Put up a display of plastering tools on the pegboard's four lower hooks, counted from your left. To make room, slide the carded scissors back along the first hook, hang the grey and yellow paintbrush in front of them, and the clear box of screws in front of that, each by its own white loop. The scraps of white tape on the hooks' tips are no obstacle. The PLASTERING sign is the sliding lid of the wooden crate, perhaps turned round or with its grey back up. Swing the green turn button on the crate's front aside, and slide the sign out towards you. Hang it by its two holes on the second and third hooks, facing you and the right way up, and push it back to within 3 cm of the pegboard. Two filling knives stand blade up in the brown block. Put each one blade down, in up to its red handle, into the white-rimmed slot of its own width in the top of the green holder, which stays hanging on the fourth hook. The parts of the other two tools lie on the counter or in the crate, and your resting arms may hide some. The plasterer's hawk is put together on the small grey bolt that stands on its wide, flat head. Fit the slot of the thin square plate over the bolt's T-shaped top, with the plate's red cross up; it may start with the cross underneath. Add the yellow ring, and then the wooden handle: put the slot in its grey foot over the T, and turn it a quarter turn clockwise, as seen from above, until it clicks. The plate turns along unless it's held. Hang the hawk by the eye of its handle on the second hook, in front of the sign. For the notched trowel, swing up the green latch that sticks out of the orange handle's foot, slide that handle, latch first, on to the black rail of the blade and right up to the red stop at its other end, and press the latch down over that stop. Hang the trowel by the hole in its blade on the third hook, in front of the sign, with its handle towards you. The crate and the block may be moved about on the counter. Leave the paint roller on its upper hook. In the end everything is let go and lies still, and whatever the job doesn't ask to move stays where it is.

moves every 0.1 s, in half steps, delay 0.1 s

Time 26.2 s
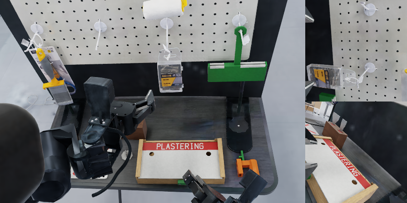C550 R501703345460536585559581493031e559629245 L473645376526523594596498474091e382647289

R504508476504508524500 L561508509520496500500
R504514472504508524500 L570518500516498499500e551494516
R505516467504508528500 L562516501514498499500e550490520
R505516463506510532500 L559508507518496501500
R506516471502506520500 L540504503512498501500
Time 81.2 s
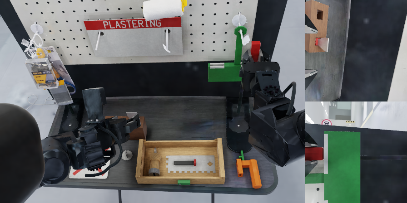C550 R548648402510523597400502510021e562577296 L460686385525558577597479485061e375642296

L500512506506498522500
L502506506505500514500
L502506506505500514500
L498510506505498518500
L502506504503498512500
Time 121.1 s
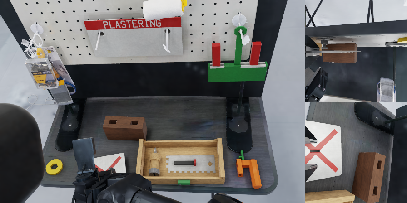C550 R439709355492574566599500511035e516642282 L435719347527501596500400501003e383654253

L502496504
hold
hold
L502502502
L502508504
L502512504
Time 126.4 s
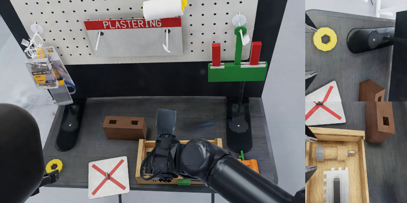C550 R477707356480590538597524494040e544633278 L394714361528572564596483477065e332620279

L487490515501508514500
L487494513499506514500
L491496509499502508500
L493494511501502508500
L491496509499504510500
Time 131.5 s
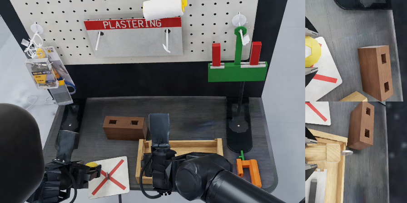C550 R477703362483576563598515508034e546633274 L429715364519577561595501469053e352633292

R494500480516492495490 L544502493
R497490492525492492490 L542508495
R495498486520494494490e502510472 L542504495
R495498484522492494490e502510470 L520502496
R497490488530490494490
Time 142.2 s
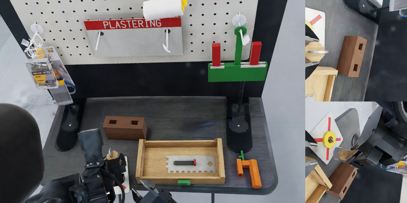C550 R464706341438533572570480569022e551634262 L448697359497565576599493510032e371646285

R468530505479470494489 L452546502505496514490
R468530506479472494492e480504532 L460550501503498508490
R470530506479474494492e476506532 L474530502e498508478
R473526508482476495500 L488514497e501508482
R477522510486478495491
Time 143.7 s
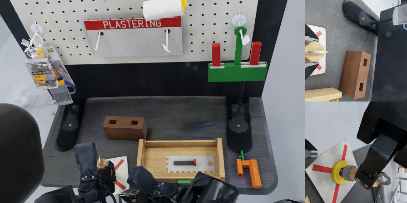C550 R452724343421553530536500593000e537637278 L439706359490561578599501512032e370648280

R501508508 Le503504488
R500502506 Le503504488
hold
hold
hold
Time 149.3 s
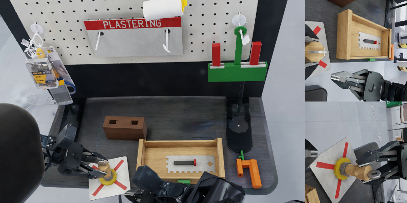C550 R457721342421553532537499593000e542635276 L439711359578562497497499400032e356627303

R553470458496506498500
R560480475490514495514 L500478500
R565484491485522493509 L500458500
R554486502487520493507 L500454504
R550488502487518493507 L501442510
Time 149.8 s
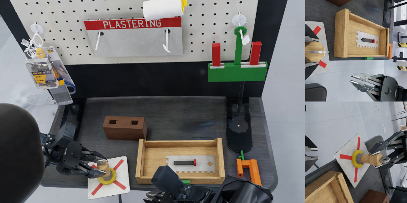C550 R472716337428559537548504587008e556627269 L439707358578563496496498400032e353625303

R553488506487522493507 L503430512500496500490
R555488510489522493505e525480480 L505422514500496498490
R551488508489520493509 L508422519496494496490
R550490504487520493508 L512424525492492497490
R553490506487520493505 L516420529490490497490
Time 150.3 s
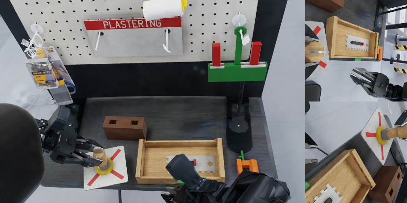C550 R485713339440568542564509576019e562621266 L440692360578562496500494400032e348619304

R533492505492512495500 L512442521496494498490
R535490507494512494508 L512444523496494496490
R543490509490518495508 L514438525490490497490
R555490512489522493505 L518420531490490497490
R535492509494514494500 L516440523496494496490e505494508
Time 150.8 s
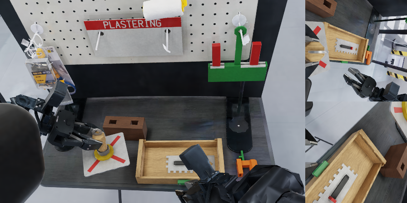C550 R496712340451575544576512564029e566617265 L443678365579561497508484402032e347614307

R535494509492512495500 L516442523496494496490e507496508
R545494511489518493500 L518440519490490497490
R555490516489520491500 L522424524490490495490
R535492509494512494500 L516440523496494496490
R535494513494514496500 L516442523494494498490
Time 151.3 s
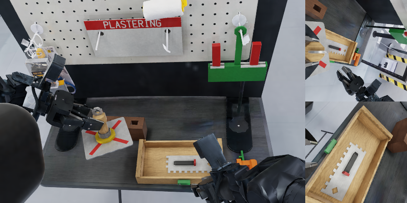C550 R507710343462582544585512551029e568614265 L447664370581559498515475404032e349611310

R547498512490518495500 L516436523490490497490
R560498517487520491500 L521418532492488495490
R539496513494514494500 L514444523496492496490
R539496515494514494500e498504500 L516444521494494496490
R549500512487518493500 L516438523488492497490
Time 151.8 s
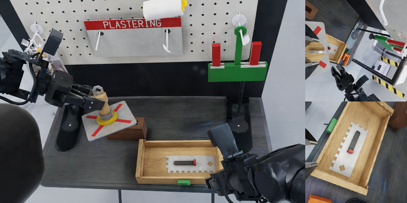C550 R518710346473587541592511538029e568612266 L450651374582557499522467408032e352607314

R558500518487522491500 L518418531490490497490
R535500511494514494500 L514442523496492498490
R539496517492516495500 L514448519496494496490
R557500516485522493500 L514446519492492497490
R558496524489520493500 L514444521494492496490
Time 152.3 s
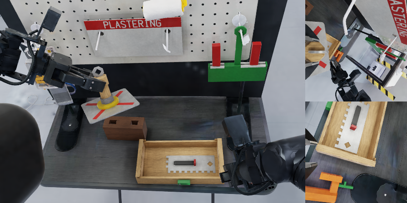C550 R530710348485592535597508521029e567613268 L453639379583556499528458414032e356603319

R548496520491518493500 L511452517498494496490
R541498515491518493500 L507468513498496498490
R537498515492516495500 L507472511498498498490
R531498512494512496500 L505476510498498498490e515500507
R519498509496508498500 L504482506e510502505
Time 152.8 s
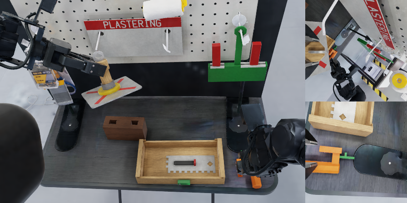C550 R541710352496596529600503505029e565613273 L455631382583555500531454417032e360600322

R516498505496506498500 L503492508
R514500505496506498500 L499500510
R515500507498506498500 L497500514500498500490
R512500505498506498500 L497498514
R512500505496506498500 L497498512
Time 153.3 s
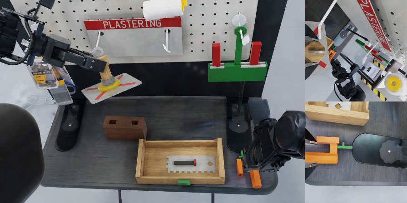C550 R546710354499597526600501499029e564613275 L455630384584555501531453417032e361600323

R512498505496504498500 L497498512
R508498505 L499498510500500498490
R504500502 L500496506
L502496502
L502496502
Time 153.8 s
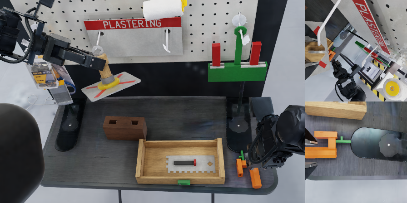C550 R548709354501597524600500497029e564613277 L454631386584555500531452418032e362599323

L500496502
L500496502
L500496502
L500496502
L500496502
L500496502
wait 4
L498500502
L498502504
L496504504498500502490
L496506504
L496506506
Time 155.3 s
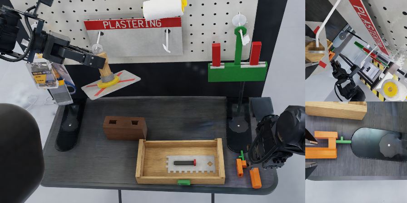C550 R548710354501597524600500497029e563613277 L454630387584555500531452418032e363599324

L496508506
L496508506
L497510508
L495512512508502503490
L493516517515506507490
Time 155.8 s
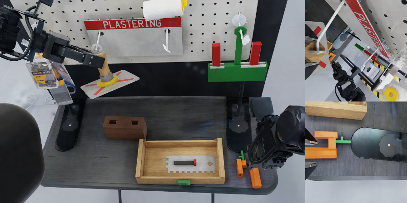C550 R548710354501597524600500497029e563613277 L453632389583555501531454417032e363598324

L491514515519508509490
L491512517521508508490
L493508515521512506490
L493508513519512507490
R500522500 L493506515517510507490
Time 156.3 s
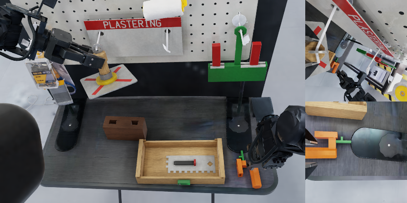C550 R548710354501597524600500497029e563613277 L452634393581559503526468409032e363597324

R498542502 L491504519514508505490
R496536498 L491504517510504503490
R498530500 L491506519510500505490
R500528504 L489506519512500505490
R498528504 L490506521512498505490
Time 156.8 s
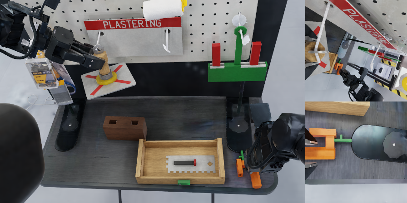C550 R548717355501597524600500497029e561616279 L452635393580561501518478404032e363597324

R500518504 L489506519510496503490
R500512504 L489506519510496503490
R500510506 L489508519512496505490
R501512508 L490508521512496505490
R501512508 L488510521512496505490
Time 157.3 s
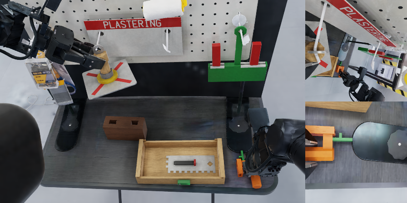C550 R548722355501597524600500497029e558618280 L452635394579561503516484403032e362597324

R501512508 L488510521512496505490
R500508506 L487512519510496503490
R500504504500500500481 L487510519506494504490
R500500504500500500481 L487510519504494504490
R500498504502500500487 L487510519502494504490
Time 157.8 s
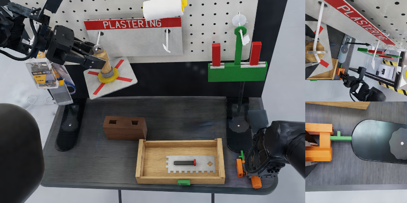C550 R548724356501597524600500497024e556619282 L453635394579561504514489402032e362597323

R500498504502500500488 L487510519502494504490
R500498502500500500488 L487510519504492504490
L487510519504492504490
L487510517504492504490
R500498504 L487510517504494504490
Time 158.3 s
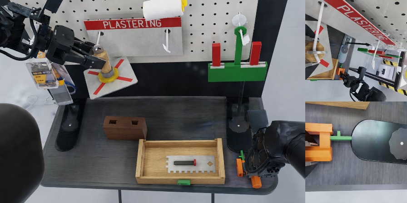C550 R548724356501597524600500497024e556619282 L453635394579561504514489402032e362597324

R500498504 L487510517502494504490
L487510517502494504490
L485510517502494504490
L485510517502494504490
L487510517502494504490
L487510517504494504490
L487510517504492504490
L487510517504492504490
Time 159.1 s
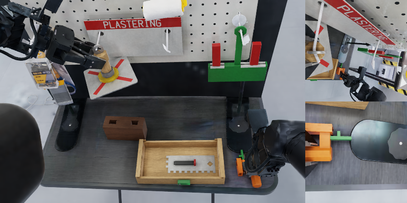C550 R548724356501597524600500497024e556619282 L453635394579561504514489402032e362597324

L487510517502494504490
L487510517502494504490
L487510517502494504490
L487510517502494504490
L485510517502494504490
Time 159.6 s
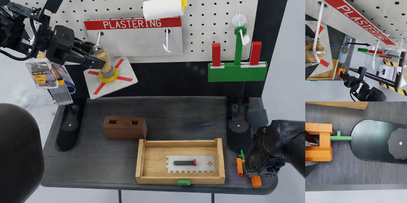C550 R548724356501597524600500497024e556619282 L453635394579561505514489402032e362597324

L495506512
L504502506502498502490
L510498495
L515496487502500500490
L516496469
L514496451
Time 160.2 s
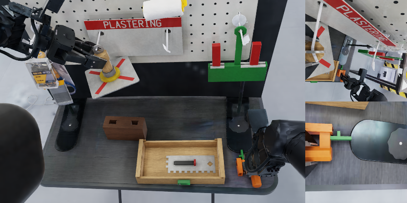C550 R548724356501597524600500497024e556619282 L453635394578562507516491402032e361597323

L512496445494502498490
L512498447488500499490
L504494474482494499490
L497490490476490498490
L500484498472486498490
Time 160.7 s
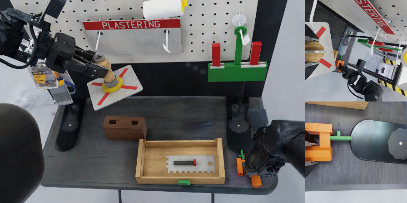C550 R548724356501597524600500497024e556619282 L455633384579562502518480404032e359597322

L502478498468484499490
L502478498470486498490
L502482500476488498490
L502488500482490497490
L502492500484492497490
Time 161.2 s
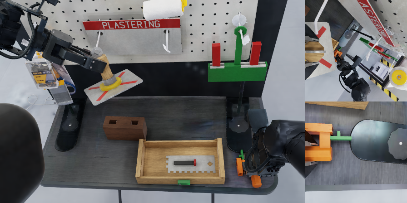C550 R548724356501597524600500497024e556619282 L455629383580560496528457414032e363595325

L498500506490496499490
L497506510
L495508510
L495510510498500500490
L495510512496498500490
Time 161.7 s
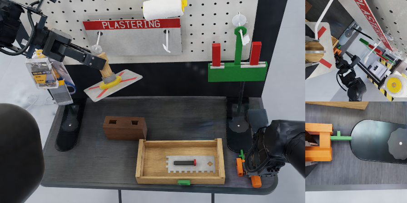C550 R548724356501597524600500497024e556619282 L455629385580559495530452418032e365595326

L497510508
L498506502
hold
hold
hold
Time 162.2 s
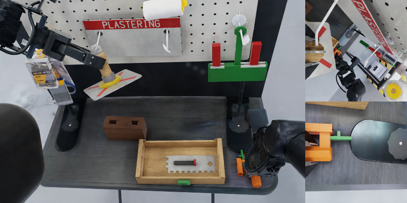C550 R548724356501597524600500497024e556619282 L454630386580559495531451419032e366595326

hold
hold
hold
hold
hold
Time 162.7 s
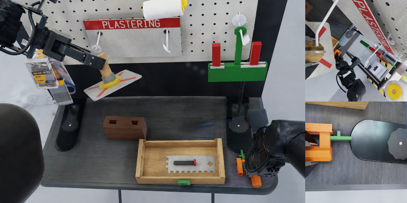C550 R548724356501597524600500497024e556619282 L454630386580559495531451419032e366595326

hold
hold
hold
hold
hold
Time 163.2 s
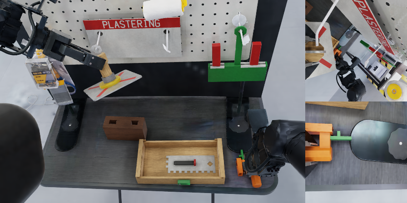C550 R548724356501597524600500497024e556619282 L454630386580559495531451419032e366595326

hold
hold
hold
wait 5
L500502502500502506490
L498504504501504510490
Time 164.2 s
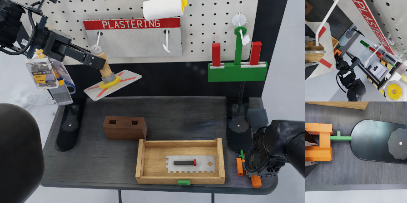C550 R548724356501597524600500497024e556619282 L454631386580560494531451419032e366594326

L500500506501504512490
L500498506501502512490
L501498508501502508490
L501500508
L499502510
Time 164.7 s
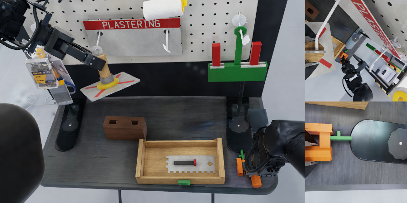C550 R548724356501597524600500497024e556619282 L453632387574566492533453418032e370591328

L499504510
L495508516508502501490
L494510521514504505490
L491510519519508507490
L493508517523510508490
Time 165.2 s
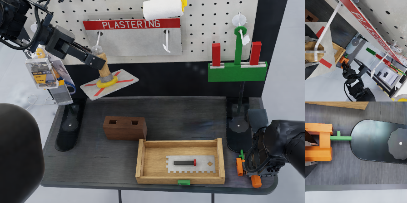C550 R548724356501597524600500497024e556619282 L452635391573568495532460414032e370590328

L493504515521512506490
L495502514519512507490
L497500514516512505490
L499498512516512505490
L497500510514508505490
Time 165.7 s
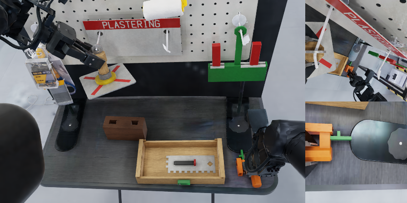C550 R548724356501597524600500497024e556619282 L451636395569572499524476406032e369590328

L499502508514506503490
L499504508518506503490
L497508508520506504490
L496506504512504503490
hold
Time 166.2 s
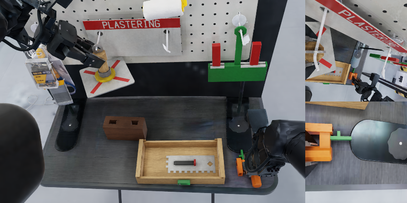C550 R548724356501597524600500497024e556619282 L451637397567574506519491402032e366590327

hold
hold
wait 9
R492480501 L500500500500500500519
R484462501 L500500500500500500519
R488440503 L500500500500500500515
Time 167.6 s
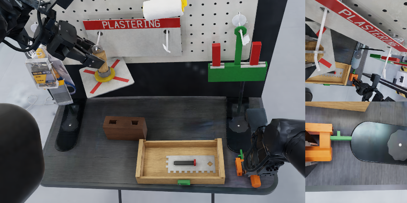C550 R547722356501597523600500497024e557618282 L451637397567574506518492402040e366590327

R496430502
R502450504
R485456509500512506490 L484482497
R466452507495524512490 L466464497
R459462511495532516490 L453452492
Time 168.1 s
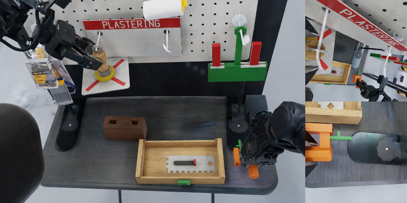C550 R543709357499597522600503491024e561615280 L449635396567574506518492402049e364590326

R455482514493534517490 L453452486502502496500
R452496508491534517490 L465476461505508490500
R455496510493534517490 L475500440507514483500
R472498504497520510490 L484516451503510490500
R476500502497518508490 L486526451503508490492
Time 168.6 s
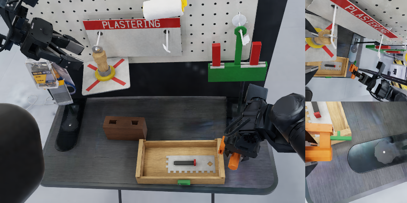C550 R533704360492598519592515463024e558618280 L441628388572569505511495401049e351589320

R470496504495522510490 L497524438507514483492
R464496505495522512490 L491534435505514484494
R460496507495526514490e479530492 L489536439503512486495
R454494508493532517490e475534490 L491532439505512486500
R446494508492536521490 L493524460534530493500
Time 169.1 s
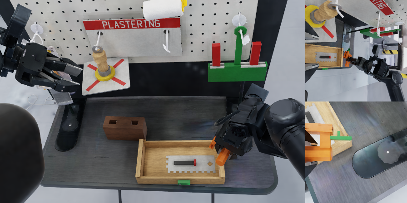C550 R525702362486598517580521444024e554623279 L441633374581558500499502400040e341596311

R450494508493534519490 L493516485560544499500
R448494508493534519490 L498510494568550501500e501528492
R448492508491534519490 L496512498570550500500e510530497
R448492508491534519490 L500510498570550498500
R449492510493534519490 L498510500568550499500
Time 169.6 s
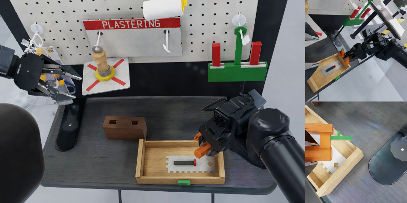C550 R513700366476596517555528421024e548630277 L440634371582557499461555426038e340601307

R446494508493534519490 L500506504570548498500
R446492506491534519490 L500504506572548496500
R446492506491534519490 L502498504572550496500
R448492508493534519490 L503496508572550498500
R450492508493532517490 L518510503546520498500
